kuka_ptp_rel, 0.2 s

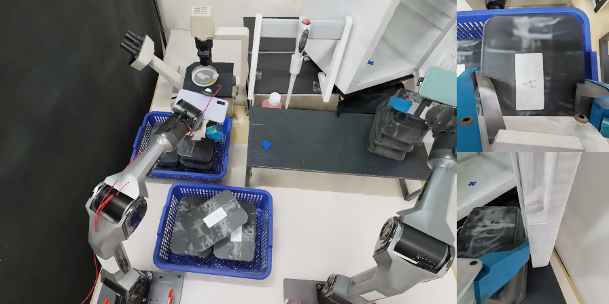R joints -27 95 -101 5 47 132, 481 -501 297, 74 -32 -60, -40 -92 -1, 108. L joints -22 107 -98 15 58 110, 464 143 146, 50 -2 -86, -4 -100 -1, 117. Camera -81 7 915, 53 3 -85, 6 -100 0

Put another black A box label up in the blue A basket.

R: PTP_REL {A1 -0.03, A2 0.01, A3 -0.26, A4 0.07, A5 0.18, A6 -0.03}
R: GRIP(78.9)
L: GRIP(127.0)
